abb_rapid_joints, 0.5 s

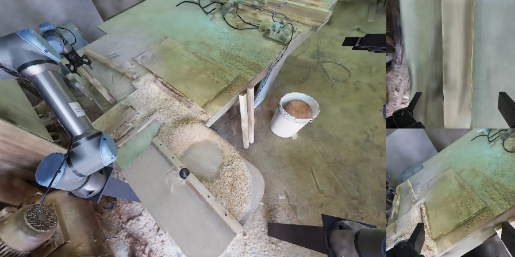R joints -73 -82 -127 4 121 15, 504 -371 402, 59 72 -36, 56 -69 -47, 87. L joints -47 -140 -60 -70 90 -16, 670 970 52, 0 0 -100, 84 -54 0, 87. Camera -21 -56 716, 47 21 -86, 22 -97 -11
T_ROB_R: MoveAbsJ [-73.1,-81.5,-127.4,4.1,121.5,15.5], vmax, fine, tool0;
T_ROB_R: g_MoveTo 87.0;
T_ROB_L: MoveAbsJ [-47.0,-139.7,-60.4,-70.0,90.4,-15.6], vmax, fine, tool0;
T_ROB_L: g_MoveTo 87.0;

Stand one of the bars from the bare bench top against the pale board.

T_ROB_R: MoveAbsJ [-73.5,-75.0,-123.7,-4.4,121.4,18.5], vmax, fine, tool0;
T_ROB_R: g_MoveTo 87.3;
T_ROB_L: g_MoveTo 87.3;
